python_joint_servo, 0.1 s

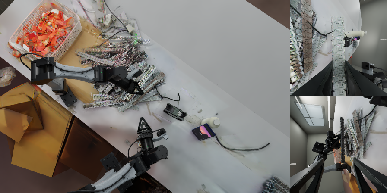R joints -5 65 37 -12 -66 52, 272 -145 210, 39 88 -26, -9 -25 -96, 69. L joints -30 91 52 6 24 -68, 348 -3 151, 45 -73 -51, 18 -49 85, 30. Camera 251 -194 1323, 9 13 -99, 83 -56 0
right.servo_j([-0.079, 1.129, 0.638, -0.205, -1.148, 0.903])
right.gripper.move(0.069)
left.servo_j([-0.526, 1.597, 0.903, 0.098, 0.417, -1.193])
left.gripper.move(0.030)

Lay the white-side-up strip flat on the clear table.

right.servo_j([0.002, 1.169, 0.438, 0.489, -1.171, 1.406])
right.gripper.move(0.068)
left.servo_j([-0.531, 1.598, 0.810, 0.576, 0.521, -1.405])
left.gripper.move(0.000)
